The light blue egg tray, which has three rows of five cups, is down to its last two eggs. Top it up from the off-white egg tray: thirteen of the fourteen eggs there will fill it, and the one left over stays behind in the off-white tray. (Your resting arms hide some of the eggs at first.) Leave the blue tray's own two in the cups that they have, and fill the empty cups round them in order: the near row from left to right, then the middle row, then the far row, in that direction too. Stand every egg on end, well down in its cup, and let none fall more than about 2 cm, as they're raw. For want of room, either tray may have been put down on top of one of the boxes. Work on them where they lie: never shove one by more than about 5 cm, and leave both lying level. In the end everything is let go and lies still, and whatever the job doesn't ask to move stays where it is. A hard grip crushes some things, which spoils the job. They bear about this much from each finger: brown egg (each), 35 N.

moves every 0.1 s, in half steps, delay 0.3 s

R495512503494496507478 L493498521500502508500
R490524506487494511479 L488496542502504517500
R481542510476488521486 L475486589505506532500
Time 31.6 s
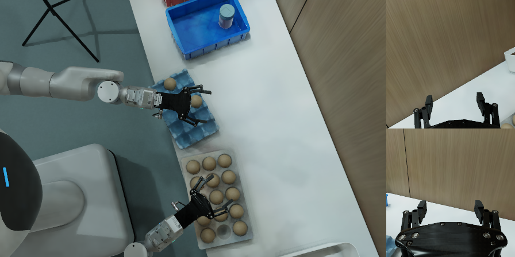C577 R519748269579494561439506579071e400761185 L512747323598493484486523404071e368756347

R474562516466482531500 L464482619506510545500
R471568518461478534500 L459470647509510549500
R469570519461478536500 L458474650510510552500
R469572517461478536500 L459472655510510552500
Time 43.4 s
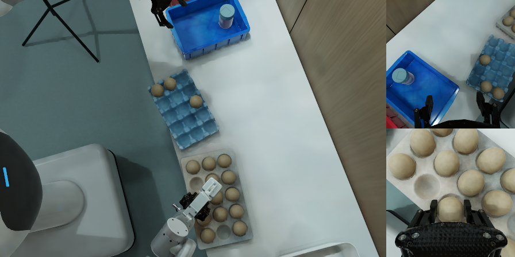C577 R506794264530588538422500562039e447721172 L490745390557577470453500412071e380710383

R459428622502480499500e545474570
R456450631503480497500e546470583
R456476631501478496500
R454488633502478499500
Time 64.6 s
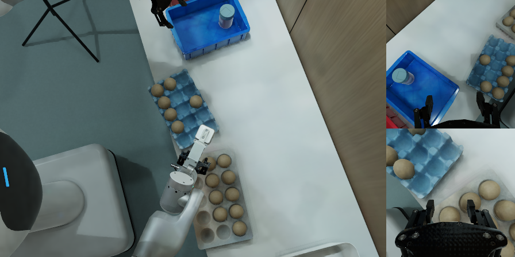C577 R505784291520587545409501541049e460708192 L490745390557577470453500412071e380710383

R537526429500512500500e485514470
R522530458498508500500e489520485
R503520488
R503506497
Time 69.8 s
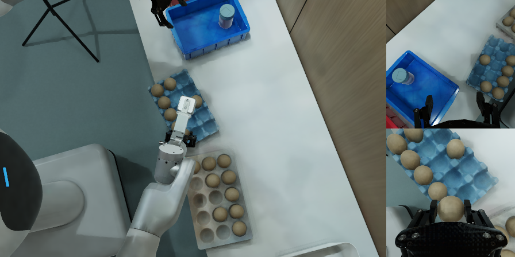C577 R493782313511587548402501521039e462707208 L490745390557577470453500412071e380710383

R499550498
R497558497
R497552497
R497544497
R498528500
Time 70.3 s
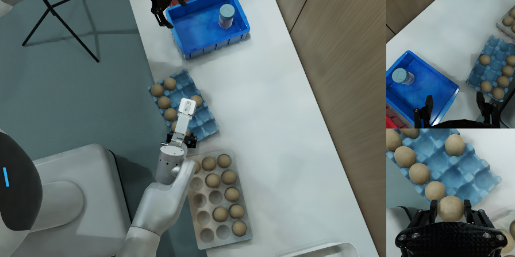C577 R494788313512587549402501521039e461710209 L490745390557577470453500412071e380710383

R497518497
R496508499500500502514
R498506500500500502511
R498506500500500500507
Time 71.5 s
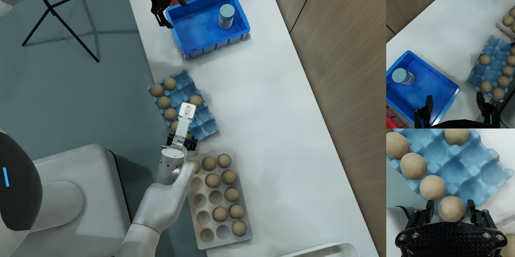C577 R494796313511587548402501521049e460713210 L490745390557577470453500412071e380710383

R500460498
R526442469505512497500
R547438439509524496500
R570456406512536495500
R577470391516544494500
R574498386516544494500e464534401
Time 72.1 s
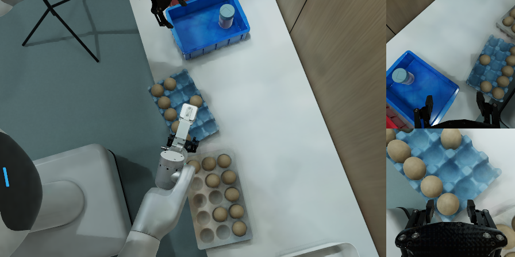C577 R496788309515586549404501527049e460711204 L490745390557577470453500412071e380710383

R571514391514540495500e462536419
R542532428509526498500
R522538460504514499500
R508524485
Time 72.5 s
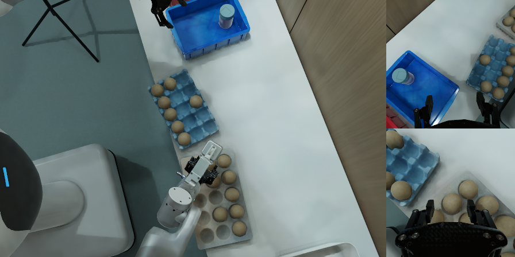C577 R512784287535579551416502554049e456714185 L490745390557577470453500412071e380710383

R504508493
hold
hold
R502514499
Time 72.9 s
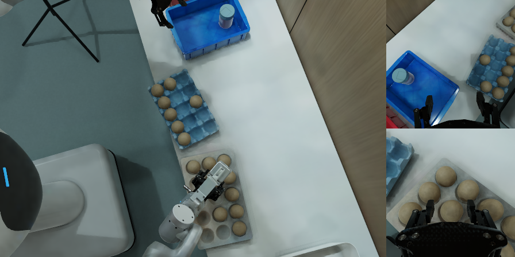C577 R517789280540577550422501562049e452718180 L490745390557577470453500412071e380710383

R502528499
R498538500
R498538501
R498528501
R498518500
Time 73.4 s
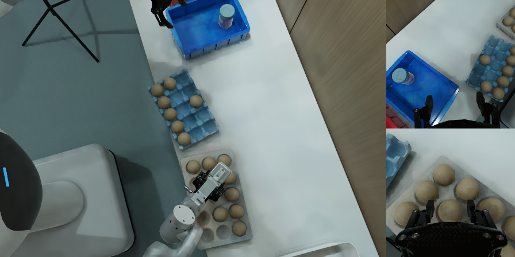C577 R517792279540577550422501562049e452719180 L490745390557577470453500412071e380710383

R500508500
R500506500
R500502502500500500492
R500502502500500500492
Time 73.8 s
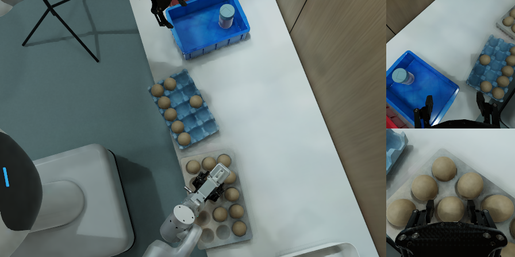C577 R517797279540577550422501562049e452721181 L490745390557577470453500412071e380710383

R500502502500500500486
R500502500500500500490
R500500500500500500494
R500500500500500500495
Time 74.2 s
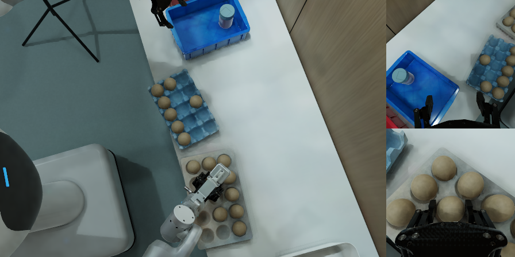C577 R517798279540577550422501562041e452721182 L490745390557577470453500412071e380710383

R500480500500500500495
R500460500500500500505
R498418516
R493392529502496499500
R475394572502490499500
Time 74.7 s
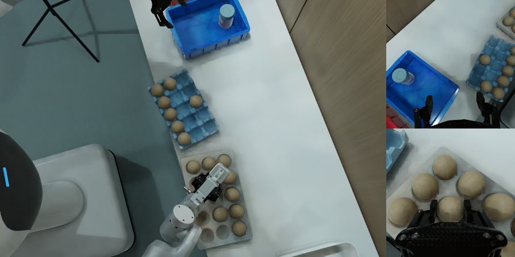C577 R517796279540578549422501562039e452720181 L490745390557577470453500412071e380710383

R464414600500488498500
R446440631502484499500e520512579
R446460633502484499500e515518592
R441484634502484500500
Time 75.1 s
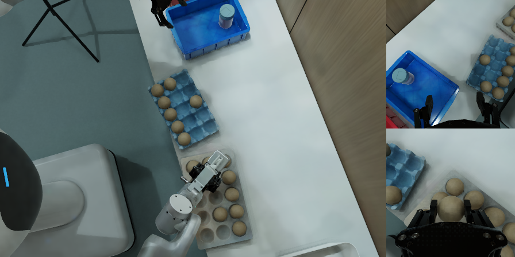C577 R513779288538578550420501560039e455716184 L490745390557577470453500412071e380710383

R443494635502484500500
R444504633500484500500
R442514632500484500500
R446524623500486500500
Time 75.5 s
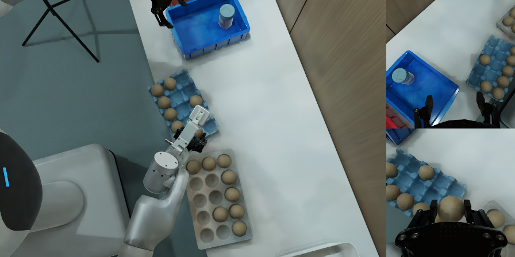C577 R502772315532577555414501550039e458718203 L490745390557577470453500412071e380710383

R451534612500488500500
R468536575500492500500
R482534543500494500500
R496520516
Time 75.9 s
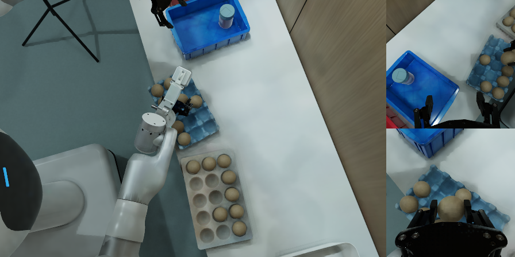C577 R491777341526577558409500541039e456719224 L490745390557577470453500412071e380710383

R497506503
hold
hold
R500514500
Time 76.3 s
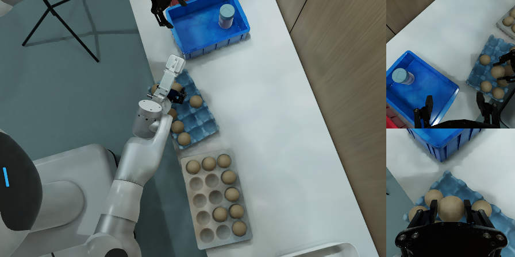C577 R487782349524577559407500537039e453719234 L490745390557577470453500412071e380710383

R498532500
R497550497
R496556499
R498550500
R498540500
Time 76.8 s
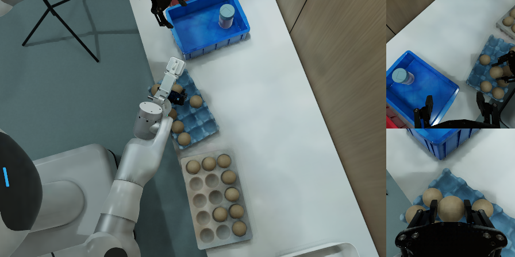C577 R487786349524577559407501537039e452720234 L490745390557577470453500412071e380710383

R498524501
R498516500
R500506502500500500514
R500502500500500500511
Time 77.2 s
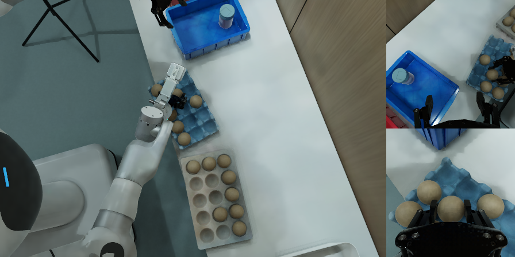C577 R487795349524577559407501538039e449723236 L490745390557577470453500412071e380710383

R500500502500500500507
hold
hold
hold
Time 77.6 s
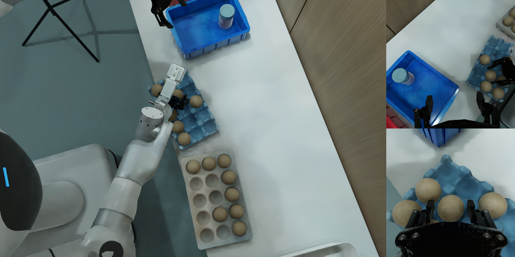C577 R487797349524577559407501538049e449724236 L490745390557577470453500412071e380710383

hold
R498480500
R500460498
R517446465500504500500
R529444431498506501500
R545458396498510501500
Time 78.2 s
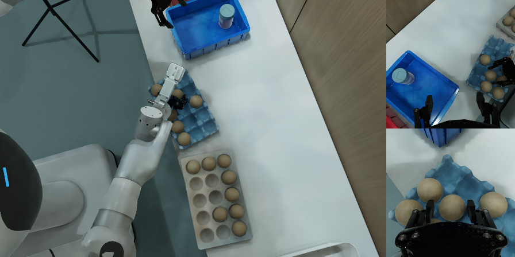C577 R487795349524578558407501537049e450723235 L490745390557577470453500412071e380710383

R551466379496512501500
R553482363493512504500
R553486365495512503500e505500390
R555492363495512503500e496500394
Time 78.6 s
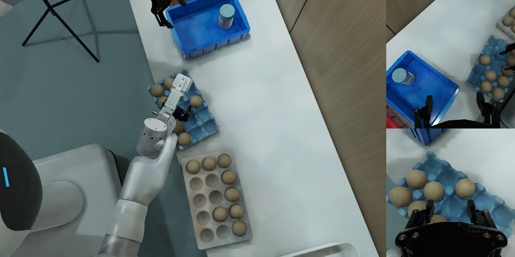C577 R493786333526579555409501542049e455721220 L490745390557577470453500412071e380710383

R549500364495512505500
R553502365495512503500
R553504363495512503500
R553506363493512503500
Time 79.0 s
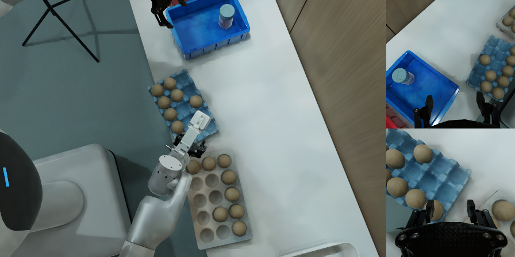C577 R503784305528582550413500549049e457720198 L490745390557577470453500412071e380710383

R551510362493512503500
R549514370493512503500
R548516376493512503500
R536516410496510501500
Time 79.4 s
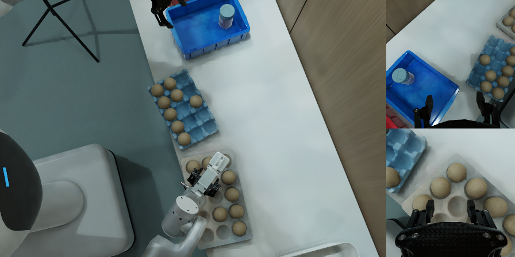C577 R513785277530585544417500556049e454716181 L490745390557577470453500412071e380710383

R525518440496506501500
R508512475
R507502489
R502496499
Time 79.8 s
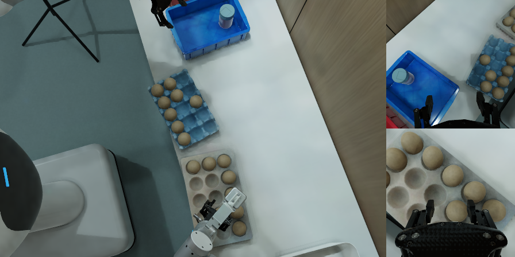C577 R521789256531587539421501562049e451712172 L490745390557577470453500412071e380710383

hold
hold
hold
R502514500
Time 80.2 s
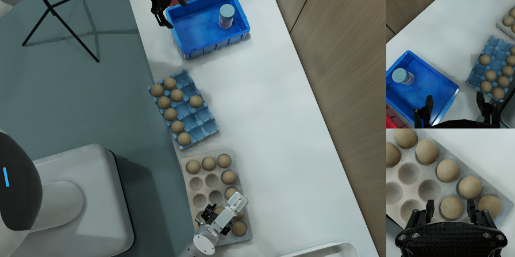C577 R522790254531587538421501562049e450712171 L490745390557577470453500412071e380710383

R501528502
R498538501
R498538501
R498530500
R498520500
R498510500
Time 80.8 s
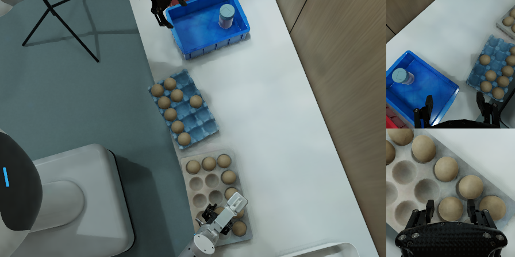C577 R523794254531587538422501562049e451714172 L490745390557577470453500412071e380710383

R498506500
R498504500502502500492
R500504500502502500492
R500502500500500500486
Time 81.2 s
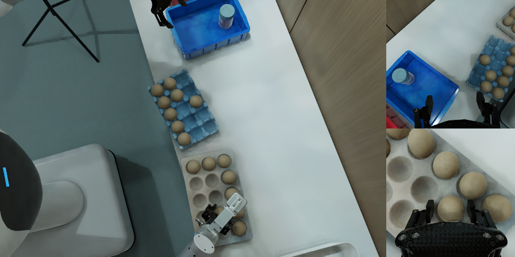C577 R522797254531587538422501562049e451715173 L490745390557577470453500412071e380710383

R500500500500500500490
R500500502500500500494
R500500502500500500494
R500480500500500500494
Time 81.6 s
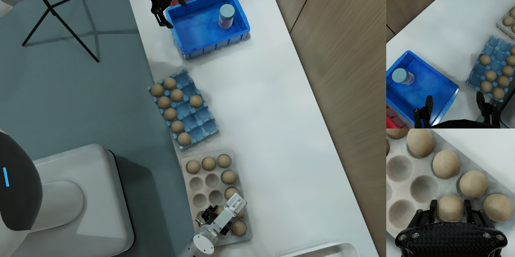C577 R522798254531587538422501562040e450715173 L490745390557577470453500412071e380710383

R500460500500500500504
R498420516500498498500
R492394533
R480396575503490497500
R469414606502484499500
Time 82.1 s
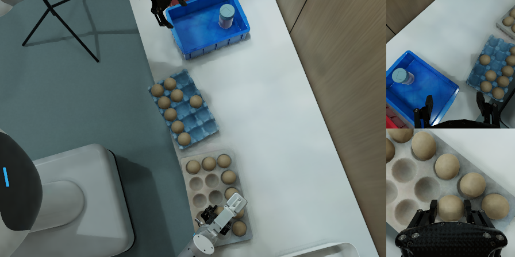C577 R521793254530587538422500562039e451714173 L490745390557577470453500412071e380710383

R457440630502482500500
R457454636500484498500
R453474637500482498500
R453480639502482499500e527486595
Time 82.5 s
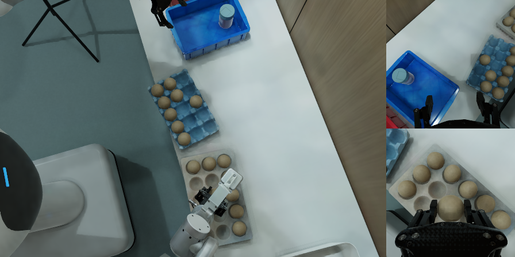C577 R516775270528587540418500557039e454710178 L490745390557577470453500412071e380710383

R454494635500484500500e523480602
R458500634499482498500
R454512635500482498500
R454518635500484500500
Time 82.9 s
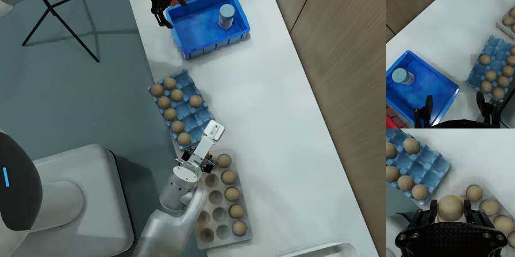C577 R506770298523587544411500546039e460710197 L490745390557577470453500412071e380710383

R456534623500486500500
R461544612500486498500
R476550568498490500500e476498576
R485546536
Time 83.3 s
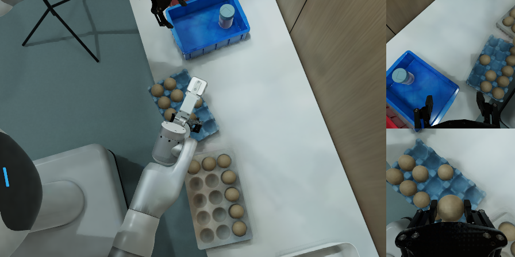C577 R497773326518587546406500535039e460708219 L490745390557577470453500412071e380710383

R502526509
R500510502
hold
hold
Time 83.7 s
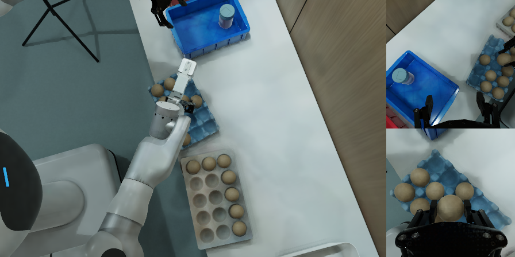C577 R493781339515587547405501530039e456708234 L490745390557577470453500412071e380710383

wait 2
R500516500
R500532502
R498550500
R498556500
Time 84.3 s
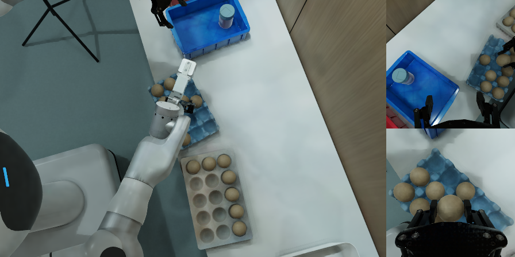C577 R493783339516587547405501530039e455709235 L490745390557577470453500412071e380710383

R497550497
R497542497
R498526500
R499516498
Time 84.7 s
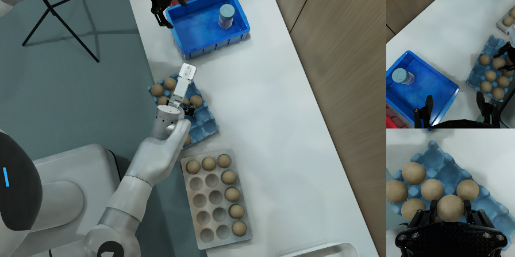C577 R493792339516587547405501530039e453713237 L490745390557577470453500412071e380710383

R500508500500500500514
R500506500500500500511
R500502500500500500507
hold
